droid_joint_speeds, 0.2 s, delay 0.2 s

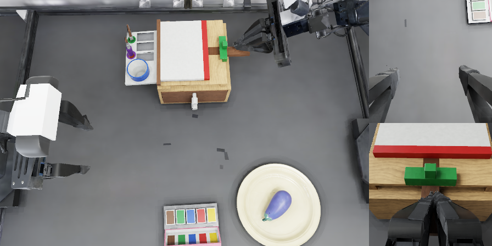R joints -53 9 40 -84 -46 48, 240 -107 118, -1 88 -48, 100 1 0, 0. L joints -2 -35 47 1 43 -1, -4 176 205, 0 -58 -82, -100 1 0, 61. Camera -116 8 679, 30 1 -95, -1 -100 -1

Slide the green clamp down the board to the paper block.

[0.13, 0.08, -0.13, 0.06, 0.09, 0.05, 1.00, 0.00, 0.00, 0.00, 0.00, 0.00, 0.00, 0.03]
